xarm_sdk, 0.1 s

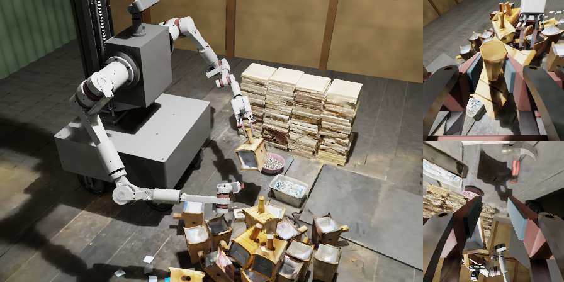R 492 -144 225, -10 79 -61, -94 -28 -20, 37. L 495 77 368, 51 -71 -49, -86 -44 -25, 27. Camera 873 -1470 1412, -28 77 -56, 94 34 0
right.set_servo_cartesian([492.5, -143.6, 225.2, -161.4, 50.1, -59.1])
right.set_gripper_position(397)
left.set_servo_cartesian([495.1, 77.1, 368.0, -153.1, -56.6, -85.8])
left.set_gripper_position(292)

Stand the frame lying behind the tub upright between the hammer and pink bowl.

right.set_servo_cartesian([486.6, -128.4, 229.6, -156.9, 53.5, -55.5])
right.set_gripper_position(396)
left.set_servo_cartesian([495.6, 79.2, 366.9, -153.4, -56.6, -85.6])
left.set_gripper_position(4)
